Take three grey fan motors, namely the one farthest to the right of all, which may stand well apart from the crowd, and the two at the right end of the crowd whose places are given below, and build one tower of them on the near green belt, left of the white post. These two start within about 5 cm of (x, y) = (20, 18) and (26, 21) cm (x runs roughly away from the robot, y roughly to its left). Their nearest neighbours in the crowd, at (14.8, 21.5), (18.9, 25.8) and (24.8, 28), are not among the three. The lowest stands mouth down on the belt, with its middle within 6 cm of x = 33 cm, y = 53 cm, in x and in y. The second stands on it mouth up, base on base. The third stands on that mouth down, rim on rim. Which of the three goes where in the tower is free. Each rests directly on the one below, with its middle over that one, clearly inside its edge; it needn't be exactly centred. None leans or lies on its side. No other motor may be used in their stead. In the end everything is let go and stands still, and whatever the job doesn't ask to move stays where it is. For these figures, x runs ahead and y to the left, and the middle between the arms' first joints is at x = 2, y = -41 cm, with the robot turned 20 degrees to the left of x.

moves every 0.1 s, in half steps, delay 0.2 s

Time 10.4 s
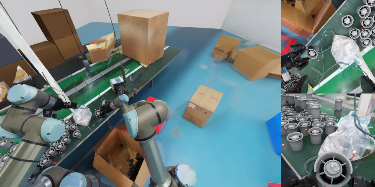C546 R398710391416553490488499599050 L383640358494589545400497492088

R454442446497508541490
R456442447496510543490
R456440450495508540490
R458444451495508540490
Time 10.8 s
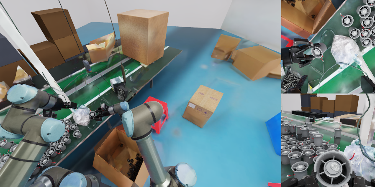C546 R390699382404528495494498600050 L383640358494589545400497492088

R466454461496506531490
R473464468497506527490
R487482484498502513490
R493494493500502507490
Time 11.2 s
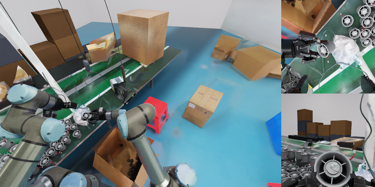C546 R383689373400505499499500600050 L383640358494589545400497492088

hold
hold
hold
hold
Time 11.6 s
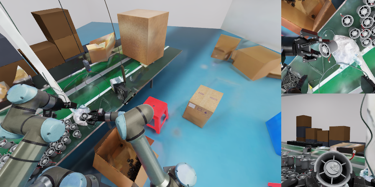C546 R381688372400500500500500600050 L383640358494589545400497492088

R474526471
R430574414
R414592387
R447560425
R485518479
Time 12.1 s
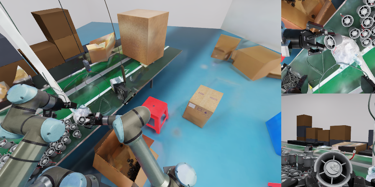C546 R374695363400500500500500600050 L383640358494589545400497492088

hold
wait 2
L500508500498502499500
L497528501491504496500
L493558503479508491500
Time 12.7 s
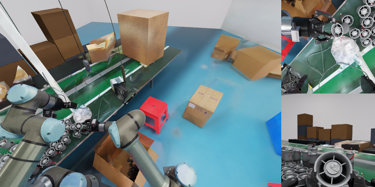C546 R370700357400500500500500600050 L383640358494589545400497492088

L488584504469510485500
L483604501465514477500
L477614499464514467500
L469618496468514458500
